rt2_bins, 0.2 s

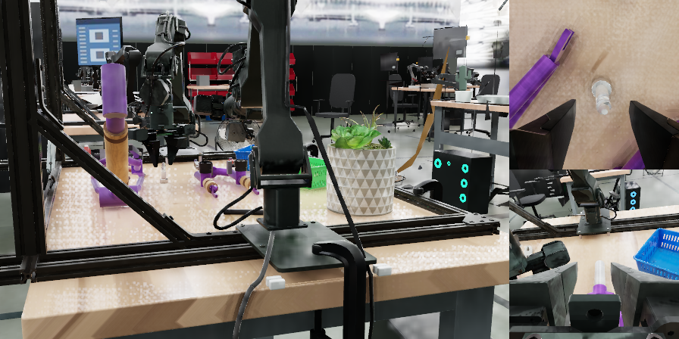R 40 55 177, -8 97 -23, 99 5 -13, 32. L -103 114 55, 0 1 -100, 88 48 0, 40. Camera -283 -1223 269, 30 94 -17, 95 -30 0

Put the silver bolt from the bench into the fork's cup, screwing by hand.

0 128 128 128 128 128 128 152 128 128 127 128 128 126 255
